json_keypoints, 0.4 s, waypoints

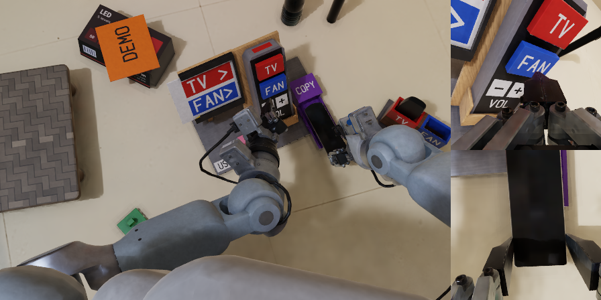R 436 -172 55, 21 16 -97, 61 -80 0, 51. L 475 20 201, 86 2 -51, 40 -66 63, 0. Camera 101 41 1190, 24 5 -97, 20 -98 0
{"right": {"points": [411.6, -190.7, 170.5, 414.8, -143.3, 54.7, 457.8, -199.8, 54.5]}, "left": {"points": [371.7, 17.0, 262.1, 478.7, 13.2, 206.9, 470.7, 26.5, 194.2]}}

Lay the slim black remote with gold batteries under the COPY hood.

{"right": {"points": [419.4, -193.0, 169.9, 435.6, -163.4, 53.8, 453.0, -186.6, 54.0]}, "left": {"points": [370.3, 12.7, 257.6, 477.5, 8.8, 202.9, 469.7, 22.2, 190.2]}}
